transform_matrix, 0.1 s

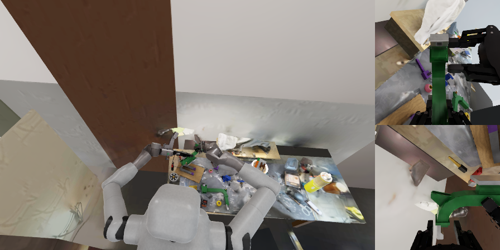R 555 -79 218, 61 33 -72, -63 75 -19, 35. L 507 -38 160, 11 -94 -33, -62 -32 72, 22. Camera -102 -39 1193, 65 4 -76, 8 -100 2
right matrix: -0.477 -0.634 0.609 0.555 -0.577 0.748 0.328 -0.079 -0.663 -0.195 -0.723 0.218; gripper: 0.035
left matrix: 0.780 -0.616 0.109 0.507 -0.125 -0.325 -0.937 -0.038 0.613 0.717 -0.331 0.160; gripper: 0.022

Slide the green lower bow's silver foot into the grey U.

right matrix: -0.476 -0.632 0.611 0.546 -0.583 0.747 0.319 -0.087 -0.658 -0.204 -0.724 0.227; gripper: 0.034
left matrix: 0.780 -0.616 0.109 0.507 -0.126 -0.326 -0.937 -0.038 0.613 0.717 -0.332 0.160; gripper: 0.009
